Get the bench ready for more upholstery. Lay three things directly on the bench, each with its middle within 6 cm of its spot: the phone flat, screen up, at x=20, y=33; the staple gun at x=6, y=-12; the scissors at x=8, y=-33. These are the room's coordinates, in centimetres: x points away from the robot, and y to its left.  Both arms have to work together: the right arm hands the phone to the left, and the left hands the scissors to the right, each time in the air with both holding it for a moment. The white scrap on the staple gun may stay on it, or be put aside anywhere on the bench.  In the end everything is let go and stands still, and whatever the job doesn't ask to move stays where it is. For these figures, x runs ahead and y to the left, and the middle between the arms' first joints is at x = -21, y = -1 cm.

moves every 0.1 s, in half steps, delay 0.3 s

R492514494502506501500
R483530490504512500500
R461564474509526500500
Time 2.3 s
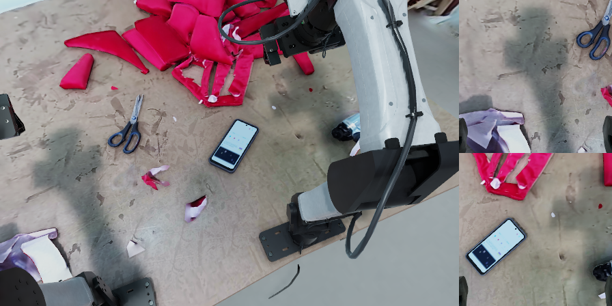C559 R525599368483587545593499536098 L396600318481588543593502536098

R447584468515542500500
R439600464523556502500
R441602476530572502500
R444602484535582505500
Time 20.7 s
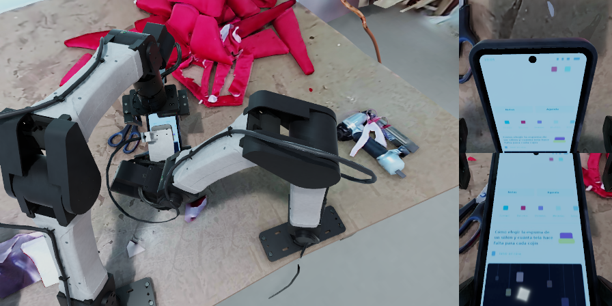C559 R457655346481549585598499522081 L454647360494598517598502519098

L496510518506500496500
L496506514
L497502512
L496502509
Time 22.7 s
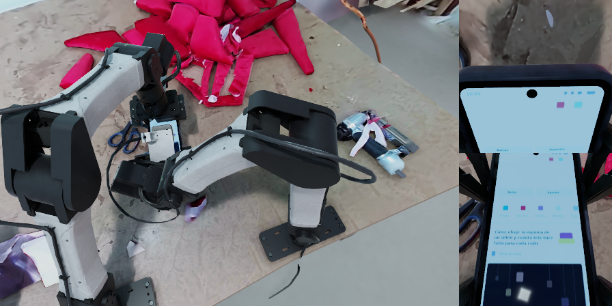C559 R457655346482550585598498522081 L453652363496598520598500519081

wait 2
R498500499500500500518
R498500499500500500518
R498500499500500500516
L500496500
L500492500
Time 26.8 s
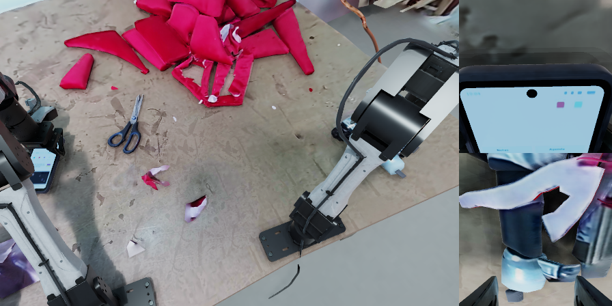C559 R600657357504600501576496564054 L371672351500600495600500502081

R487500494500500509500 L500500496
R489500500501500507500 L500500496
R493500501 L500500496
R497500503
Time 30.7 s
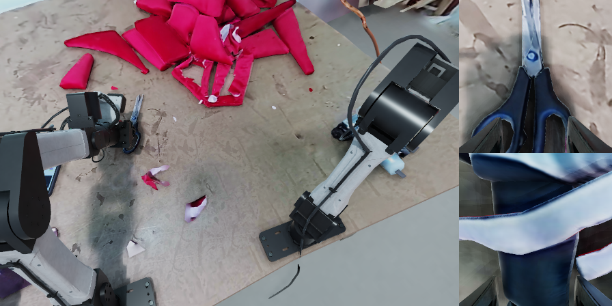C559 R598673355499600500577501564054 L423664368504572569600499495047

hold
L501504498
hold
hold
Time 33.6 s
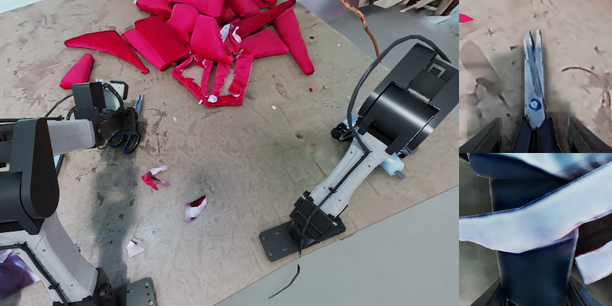C559 R596672353498600496578504563042 L424667382504568573600500494047

R342440500512510499490 L498514523
R339456498513514499490 L498506519
R342464502513520499490 L498506514
R342466506516522498490 L496506514
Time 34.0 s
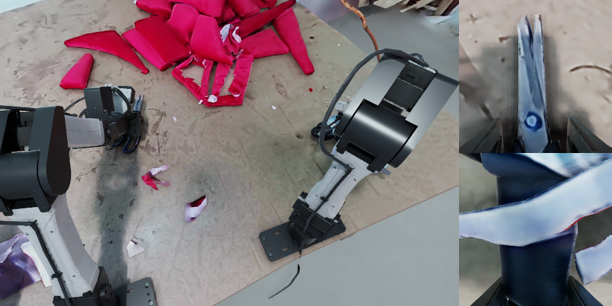C559 R575662350499600493576506565042 L424673384505569572600500494047

R342466511518526499490 L496506514
R338468511520528500490 L496506514
R337470508521532503490 L497506512
R333472507519534506490 L498506505
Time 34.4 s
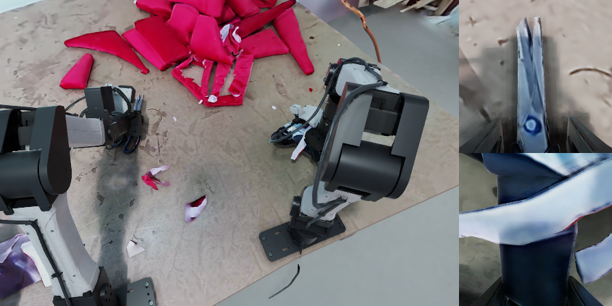C559 R548661346502600491575505565042 L424673384505569572600500494047

R333472507518536508490 L500506500
R329472510516536507490 L501506498
R329478520518534508490 L502506496
R326482532521532512490 L500506496
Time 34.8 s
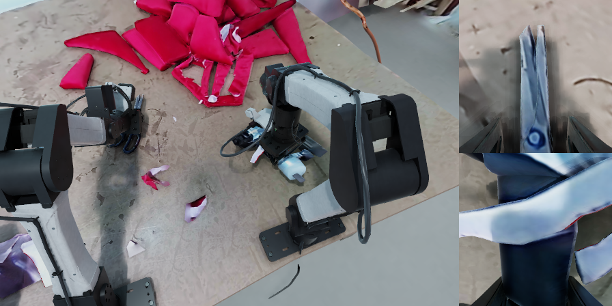C559 R522661341504600492577502563042 L424673386504568573600500494047

R344496536524528515490 L500506496
R360508534522524514490 L500506496
R396514532521520516490 L500506496
R421514535519516515490 L502506496
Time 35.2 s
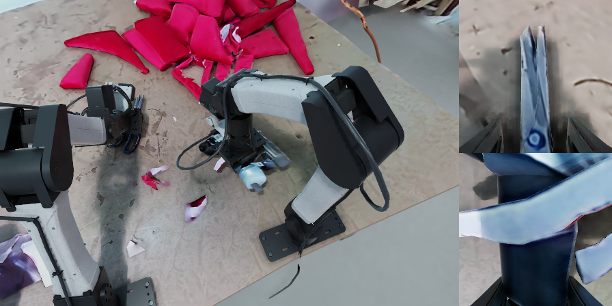C559 R497665338506599490582500557042 L424673386504568573600500495047

R442510538519510515490 L500506496
R454518534516504514490 L500506496
R459518532516502514490 L500506496
R465520528513500510490 L500506496
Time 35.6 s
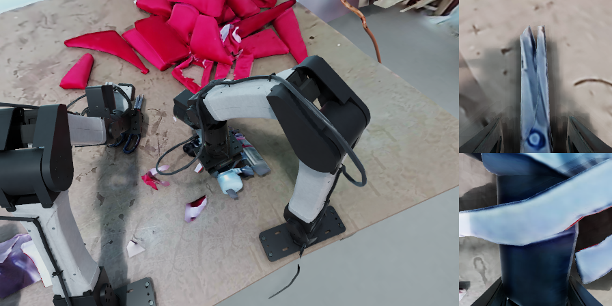C559 R491670338505600492586499550042 L424673386504568573600500495047

R470512524513498510490 L500506496
R471506522511498509490 L500506496
R473502521511498509490 L500506496
R474500519510498507490 L502506496
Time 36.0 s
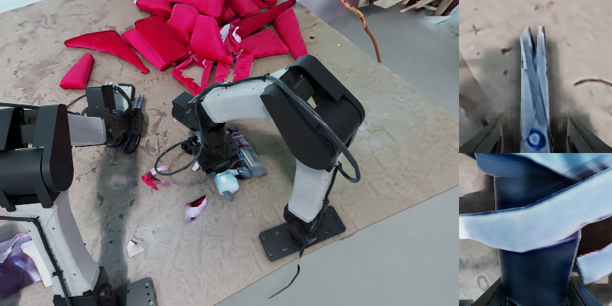C559 R489672339504600494587500550042 L424673386504568573600500495047

R474500519510498507490 L502506496
R474500519510498507490 L501504498
R476500520510498507490 L499504497
R476500520509498509490 L502506496
R477498518508498508490 L502504496
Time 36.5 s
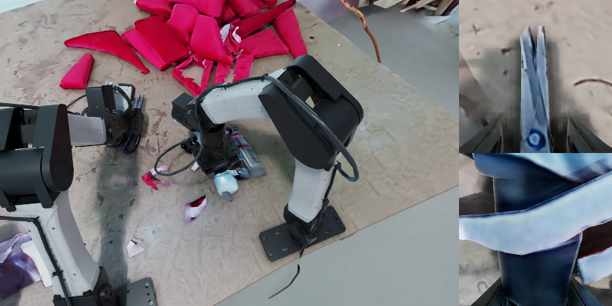C559 R489673339504600495587499549042 L424673386504568573600500495047

R480496515508498508490 L502504496
R482496516506498507490 L499504497
R482496516506498507490 L501504498
R483496514506498507490 L501504498
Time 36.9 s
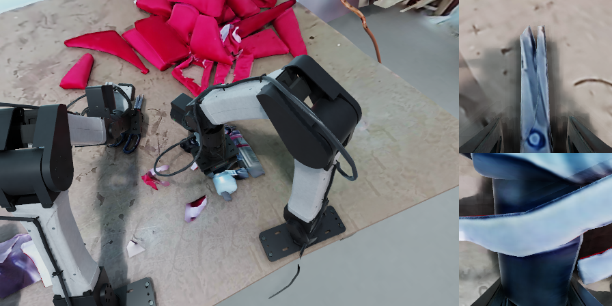C559 R488673340504600495587499549042 L424673386504568573600500495047

R483496514506498507490 L502504496
R483496514506498507490 L499504497
R483496514506498507514 L501504498498500499460
R483496514506498507512 L502504496498500499460
R483496514506498507511 L502504496498500499475
R502496496 L502506495496500498479
R511498485494500495500 L502506495496500498479
R511498485493500497500 L502506495496500498479
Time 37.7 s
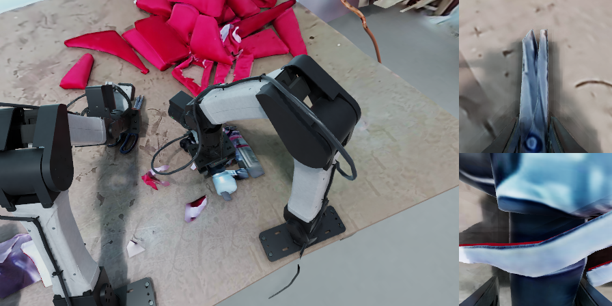C559 R485673343499600501587500550053 L423673387503567574600501495023

R510488487493500497500 L502494495
R508478488 L502482495
R507454490 L509458484499500497490
R509432491496502498500 L517432472501498498490
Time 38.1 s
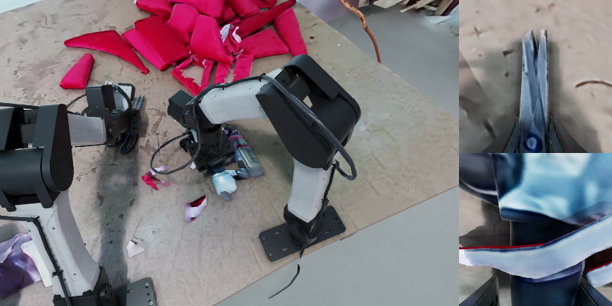C559 R485673344499600501586500550053 L423673387503567574600501495023

R504408502500512500500 L539416441508498497490
R502392510501522498500 L558400419518496499490
R499390528503538497500 L572388407530494502490
R499394541504554495500 L573376414540492503490
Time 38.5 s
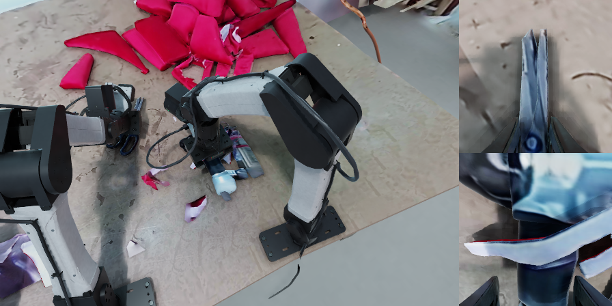C559 R482665346497600503586501550053 L425673381504571570600499495023

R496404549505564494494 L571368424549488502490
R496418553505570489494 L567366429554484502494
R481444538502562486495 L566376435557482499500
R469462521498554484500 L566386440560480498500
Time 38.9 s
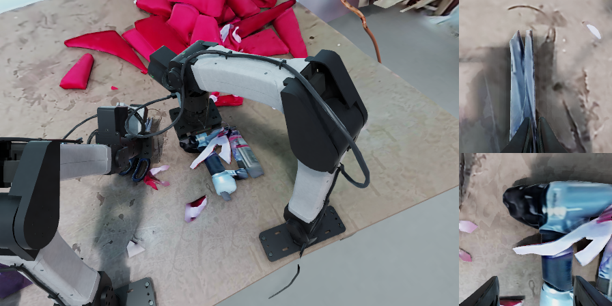C559 R472642356489599513595507532049 L442666356505569572600500493000

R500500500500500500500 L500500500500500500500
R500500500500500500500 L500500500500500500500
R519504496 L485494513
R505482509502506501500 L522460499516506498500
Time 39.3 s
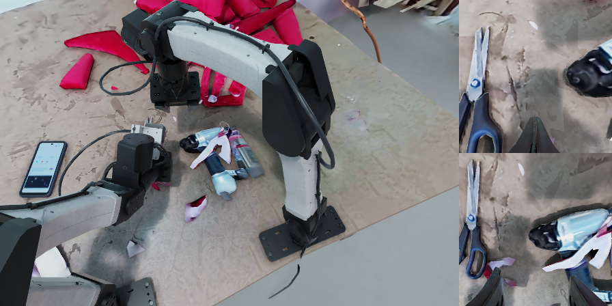C559 R463635362490598518599508515046 L454661344506561579600503491000

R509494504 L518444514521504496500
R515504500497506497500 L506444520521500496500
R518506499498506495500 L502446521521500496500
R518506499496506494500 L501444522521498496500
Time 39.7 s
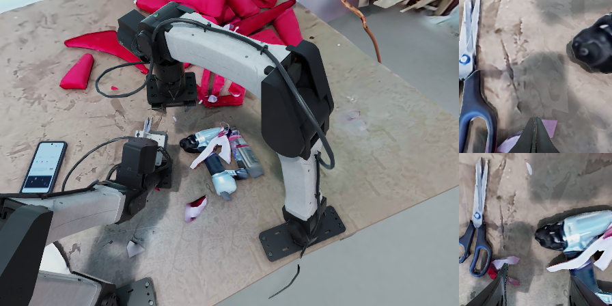C559 R464635361489598518598508518046 L451667343504568573600504492000

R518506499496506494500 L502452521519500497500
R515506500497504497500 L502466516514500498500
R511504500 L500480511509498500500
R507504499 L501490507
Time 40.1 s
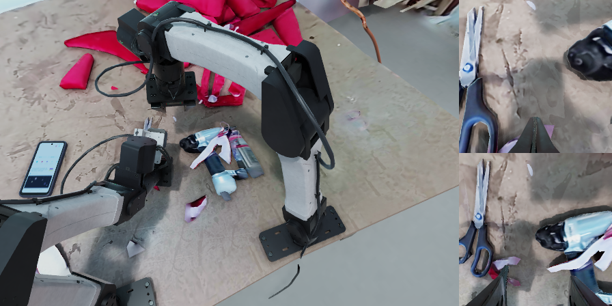C559 R464635361489598518598508518046 L452663345505564576600502492000

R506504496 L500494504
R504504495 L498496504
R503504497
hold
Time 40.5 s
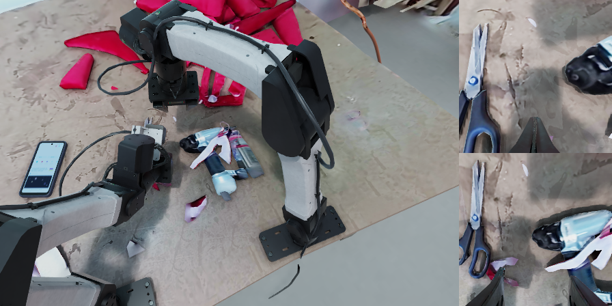C559 R465635362490598517598507516046 L452661346504562579600502493000

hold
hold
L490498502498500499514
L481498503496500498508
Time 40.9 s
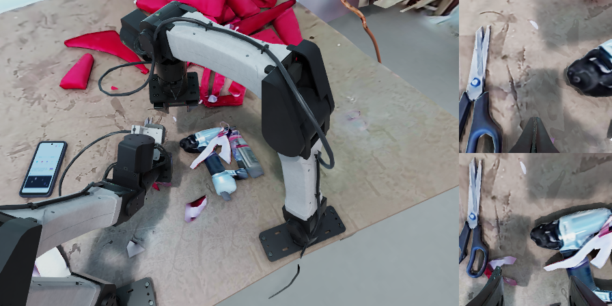C559 R465635361490598517598507516046 L452661346504561579600503493000

L461494504495500498520
L440492506490500498513
L431492507486502496525
L435494504484504497517
L455502498484508497515
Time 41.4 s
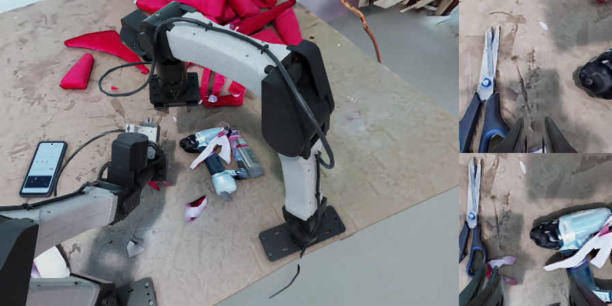C559 R465635361490598516598507516046 L445660347501562579600502497023

L475508493485510495507
L495510491488512497500
L506508492491510496500
L511506494493508497500
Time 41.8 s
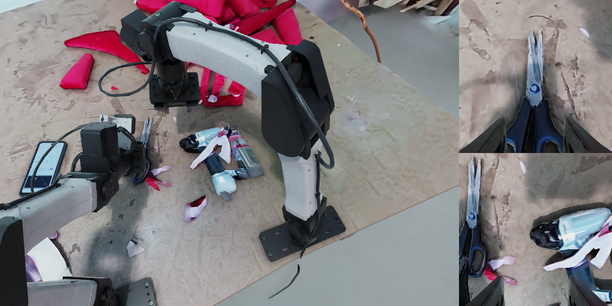C559 R465635361490598516598507516046 L434658349499565576600502500046

L509504495495506498500
L507502499495506496500
L507502499497506497500
L505502498
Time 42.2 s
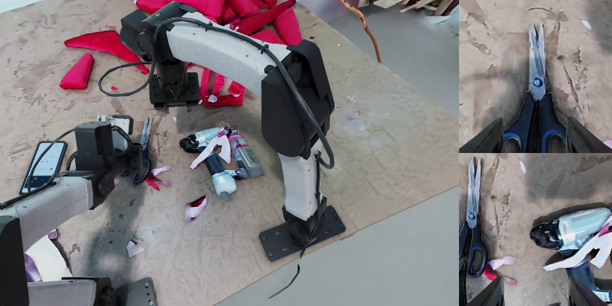C559 R465635361490598516598507516046 L433659348501567574600501498046

L502504496
hold
hold
hold
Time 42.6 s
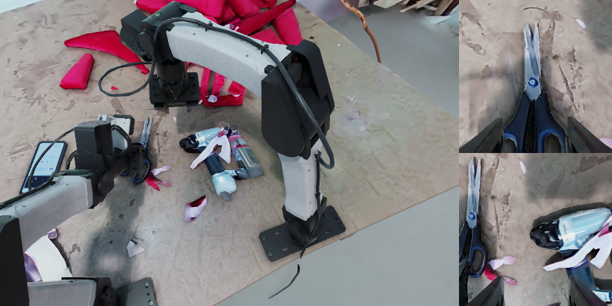C559 R465635361490598516598507516046 L434659348504567574600500495046

hold
L499498532506498501500
L498496563513498501500
L499518591513498501500
L500540603511498500500
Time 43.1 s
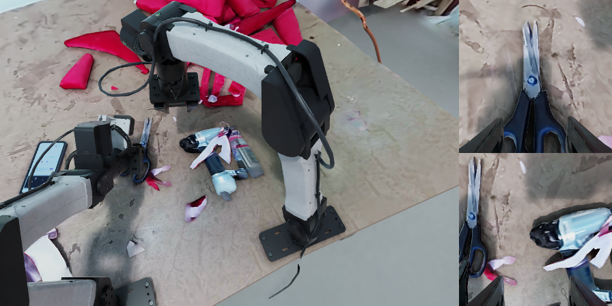C559 R465635361490598516598507516046 L434659348504568574600499495046

L500556579506498501500
L502560554504498500500
L502548525502498501500
L502540514500498500500
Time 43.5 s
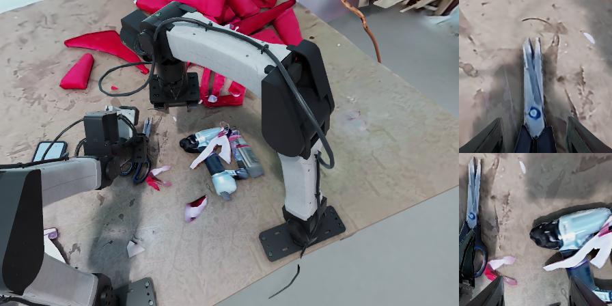C559 R465635361490598516598507516046 L434667361504568573600499495046

L502520510
L502510510
L502506510
L501506507
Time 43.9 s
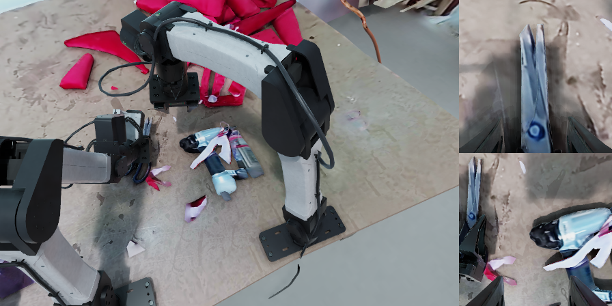C559 R465635361490598517598507516046 L434673362504569572600499495046

L502508505
L502508505
L500508504
L501504503
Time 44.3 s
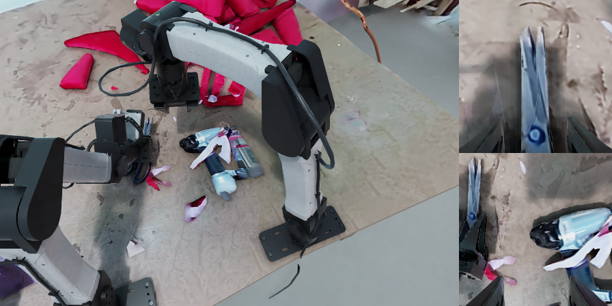C559 R465635361490598517598507516046 L434673363504568573600499495046

hold
hold
hold
hold
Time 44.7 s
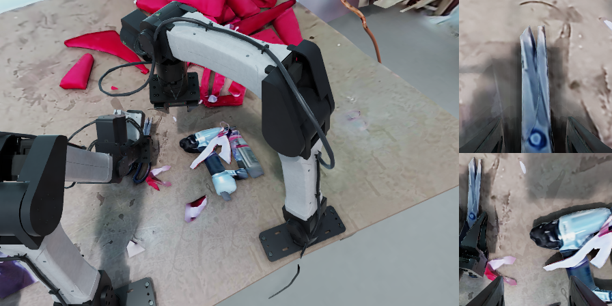C559 R465635361490598517598507516046 L434673364504568573600499496046

hold
L500506500
L500508500
L501506498
L500506496
L500506496497502501460
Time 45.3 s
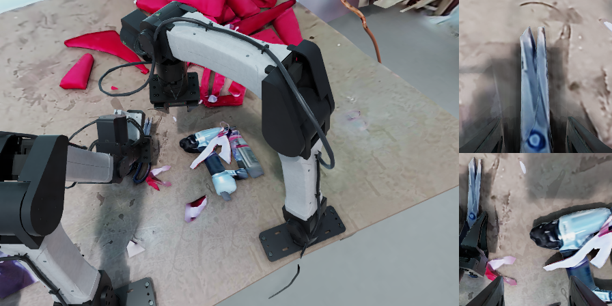C559 R465635361490598517598507516046 L434674364503567574600499496046

L500506496497500501460
L500506496497500501477
L500506496497500501479
L500506496497502501479
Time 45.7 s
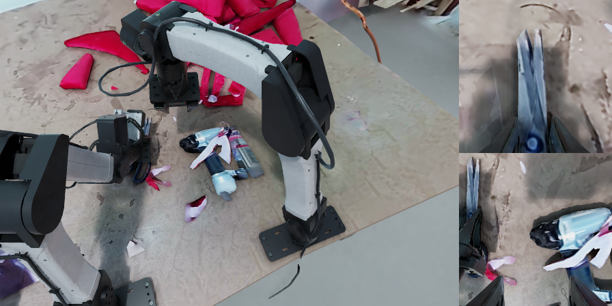C559 R465635361490598517598507516046 L434674364503567574600499496023

L500506496497500501479
L500506496
L500506496
L500506496
L500506496
L500506496
L500506496
L500506496
L500506496
L500504496
L500504496
L500504496
L500504496
L500504496
L500504496
L500504496
L500504496
L500504496
L500504496
L500504496
L500504496
L500504496
L500504496
L500504496
L500504496
L499504497
L500504496
L499504497
L499498497
L499490497
L499476497
L499462497
L500454500
L501450507
L502452516507502499490
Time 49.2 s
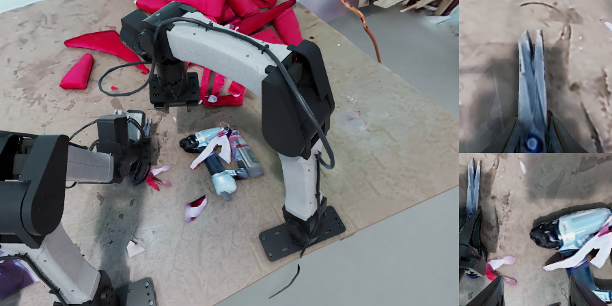C559 R465635361490598517598507516046 L434674363503569572600500496023

L501454522512502499490
L500454524513502499490
L500454524513502499490
L502454525513502499490
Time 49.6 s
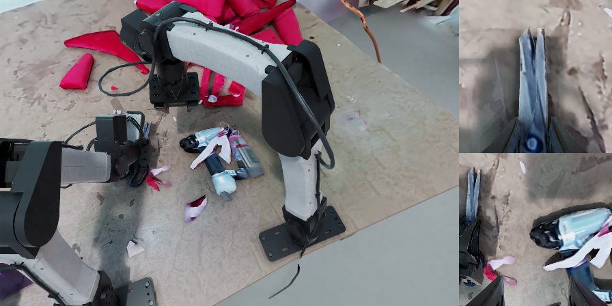C559 R465635361490598517598507516046 L434673361503572569600500496023

L502454525513502499490
L501456527515502500490
L501458527516500498490
L502460529518500499490
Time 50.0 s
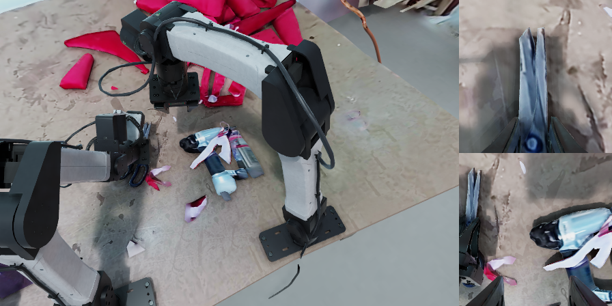C559 R465635361490598517598507516046 L434672360503573568600500496023

L502466525515500500490
L502476521512500499490
L500484515509500500490
L500490509
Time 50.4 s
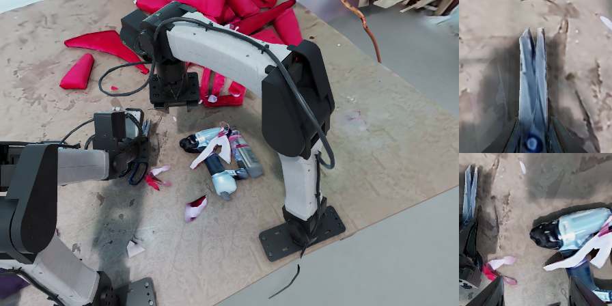C559 R465635361490598517598507516046 L434670362503571570600500496023

L500496504
hold
hold
L501504498
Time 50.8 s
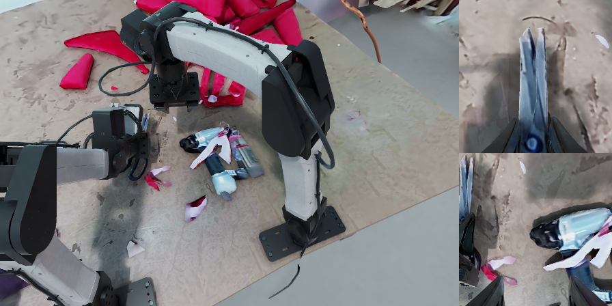C559 R465635361490598517598507516046 L434667364503568573600500496023

L502504496
L502504496
L499504497
L499504497
L499504497
L502504496
L501504498
L499504497
L501498494
L502492490
L505478483503500499490
L508466473
L514462463504498500490
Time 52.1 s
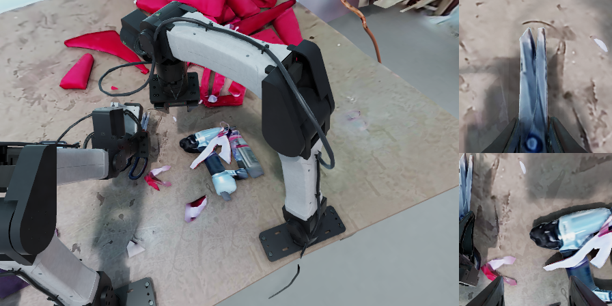C559 R465635361490598517598507516046 L434667364503567574600500496023

L519462456503496499490
L525474450504494500490
L524484447504492500490
L526492446508490501490
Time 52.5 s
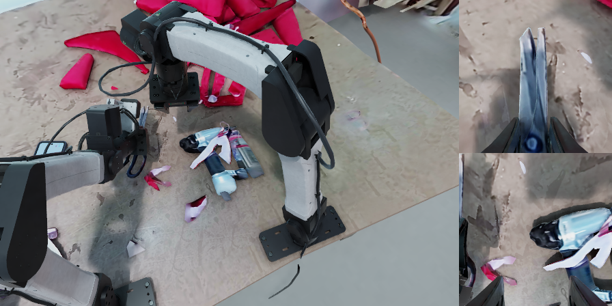C559 R465635361490598517598507516046 L438656361505561579600500494022

L526492450511488500490
L528486458517486501490
L525478463520484500490
R495500498501502498500 L526476470522484499490
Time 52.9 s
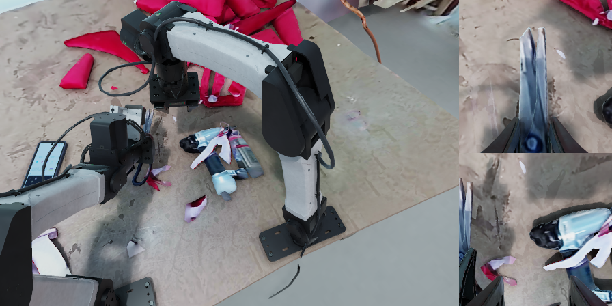C559 R465635361490598517598507516046 L444654352505558581600500494022

R488500497499504497500 L527476475522482499490
R475500493498510495500 L523480482521482498490
R457500488497512492500 L521484487518482499490
R447508485494516489500 L510486493516482498490
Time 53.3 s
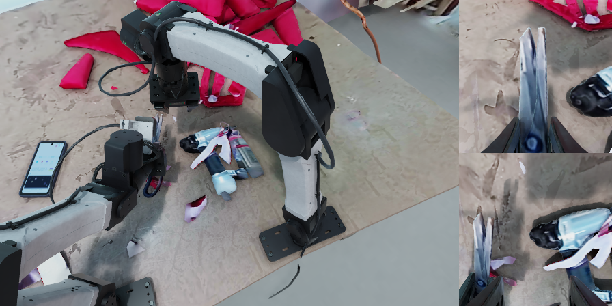C559 R466635361491598517599507515046 L451651347504551586600501495022

R450518480491518485500 L502490496513484499490
R468522484491518485500 L490496498509486500490
R482518486493514486500 L487504499504488500490
R496516489495510487500 L487506499502490501490
